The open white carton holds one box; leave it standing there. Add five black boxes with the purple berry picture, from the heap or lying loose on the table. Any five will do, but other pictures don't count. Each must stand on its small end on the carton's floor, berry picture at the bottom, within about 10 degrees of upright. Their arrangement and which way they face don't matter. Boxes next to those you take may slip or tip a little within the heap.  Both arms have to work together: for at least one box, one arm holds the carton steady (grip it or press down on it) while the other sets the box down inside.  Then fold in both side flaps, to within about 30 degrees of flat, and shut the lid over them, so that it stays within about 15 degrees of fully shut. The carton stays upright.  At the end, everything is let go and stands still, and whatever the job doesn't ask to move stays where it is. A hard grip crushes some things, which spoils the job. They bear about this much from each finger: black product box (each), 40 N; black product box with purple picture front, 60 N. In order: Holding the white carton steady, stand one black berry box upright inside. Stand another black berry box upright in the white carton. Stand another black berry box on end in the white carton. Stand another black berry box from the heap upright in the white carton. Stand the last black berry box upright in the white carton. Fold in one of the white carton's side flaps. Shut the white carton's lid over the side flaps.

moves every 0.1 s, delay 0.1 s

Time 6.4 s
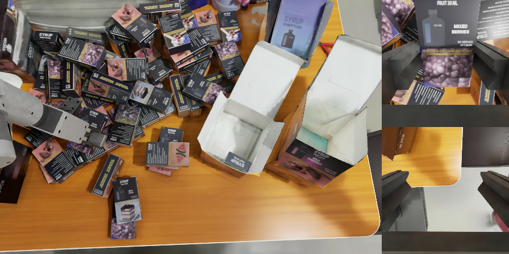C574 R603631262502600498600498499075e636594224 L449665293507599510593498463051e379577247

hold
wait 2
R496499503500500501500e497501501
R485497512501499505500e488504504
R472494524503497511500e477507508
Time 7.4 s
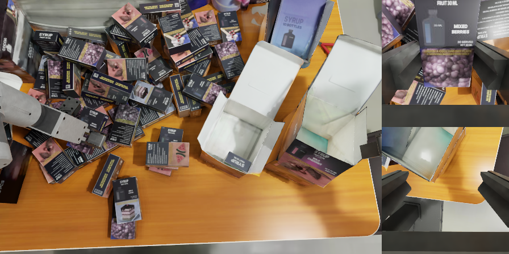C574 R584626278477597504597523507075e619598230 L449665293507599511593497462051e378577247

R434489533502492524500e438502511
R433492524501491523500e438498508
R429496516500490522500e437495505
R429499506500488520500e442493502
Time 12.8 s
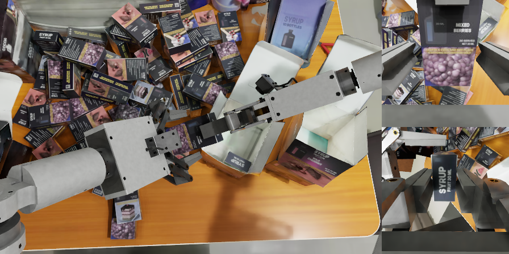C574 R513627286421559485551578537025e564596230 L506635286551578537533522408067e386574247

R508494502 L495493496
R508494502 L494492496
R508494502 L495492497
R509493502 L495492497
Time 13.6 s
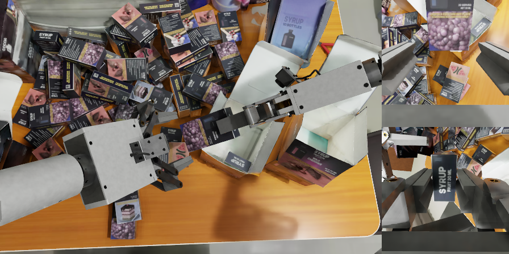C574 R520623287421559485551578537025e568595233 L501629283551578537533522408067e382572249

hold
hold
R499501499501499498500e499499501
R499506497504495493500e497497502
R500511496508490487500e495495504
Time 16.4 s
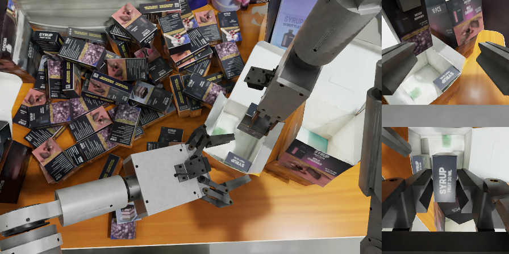C574 R537630293500600499547501588025e561587239 L529641276583546531533503406067e390609214

L494529495499494495500e506516463
L498512497499497498500e503506485
L500502499
hold
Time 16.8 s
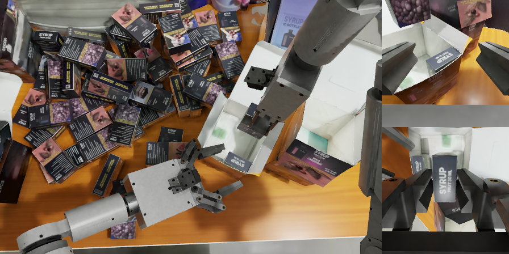C574 R537630293500600499547501588025e561587239 L527652275584541536539499408067e392617199

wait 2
R500505499 L500504499
R500509500 L500509499
R500511500500501500500 L500510499
R500511500 L500510498500499500500
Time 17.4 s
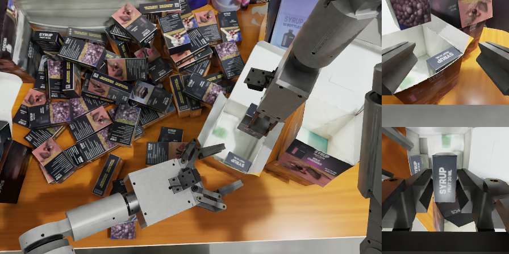C574 R537632293500600500547500588025e561588238 L528653275584540536539500408067e392617199

R500511500 L500509499
R500511500500501500500 L500508499e494498508
R500511500 L500507500e493496512
R500511500 L500507502
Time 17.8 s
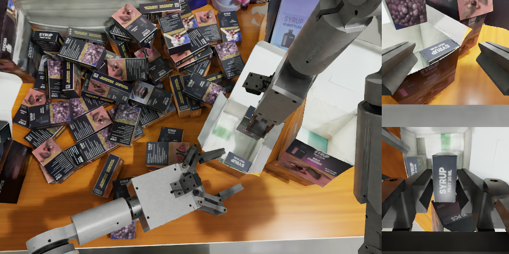C574 R537636293500600500548500588025e562590236 L528657274584540536540498408067e392617199

R500512499 L501507502
R500511499 L501507502
R500511500 L500504500
R500511500 L500501500
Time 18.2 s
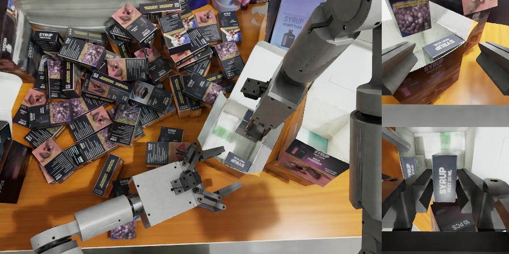C574 R538641293500600500548500588025e562592235 L528659275584540537540500408067e391616201

R499511500
R499511500 Le496498506
R500511500 Le496498507
R500512499
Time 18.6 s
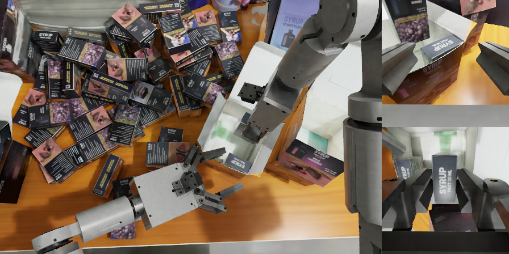C574 R537646293500600500548500588025e563594233 L529659275584539536540499408067e391616202

R500511499
R500511500
R500511500
R500511500
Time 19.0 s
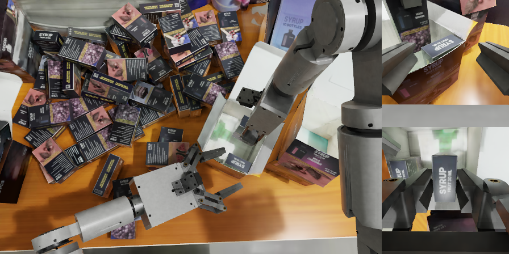C574 R537651293500600500548500588025e563596232 L529659275584540536540499408067e390615202

R500511500
R500511499
R500511499 Le497498506
R500511500 Le496498506
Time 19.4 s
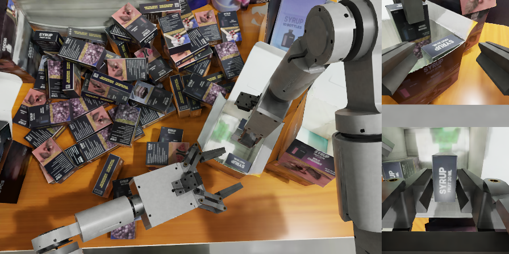C574 R538655293500600500548500588025e564597230 L529659275584540536540499408067e390615203

R500511500
R500511500
R500511500
R500511500
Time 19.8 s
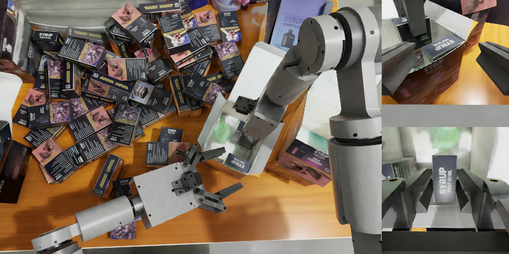C574 R538660293500600500548500588025e564599229 L529659275584540536540499408067e390615204

R500508500
R499507499
R499504500500500500514
Re504500503
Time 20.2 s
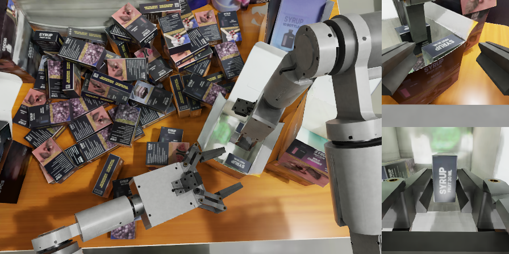C574 R537663293500600500548500588026e564599228 L529659275584540536540499408067e390615204

R500501499500500500496
R500500500500500500491
R500500500500501500493
hold
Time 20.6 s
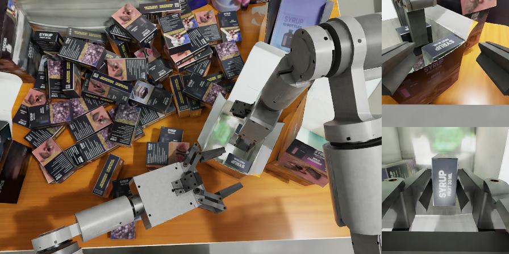C574 R537664293500600500548500588025e565600228 L529659275584540536540499408067e390615204

hold
hold
R500500500500500500508
R500500500500500500508
R500500500500500500506
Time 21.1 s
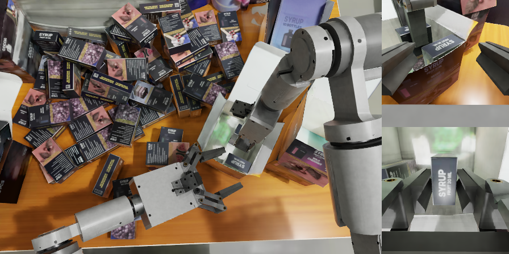C574 R537664293500600500548500587029e565600228 L529659275584540536540499408067e390615204

hold
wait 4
R500496500
R500492500
R500491500 L501498502
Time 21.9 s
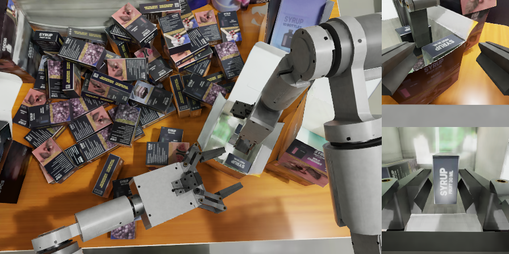C574 R537663292500600499548501587032e565600228 L529659275584540536540499408067e389615204

R500491500 L502495505e499495511
R500491500 L502492504e497495511
R500491500 L500489502
R500490500500500499509 L500488500
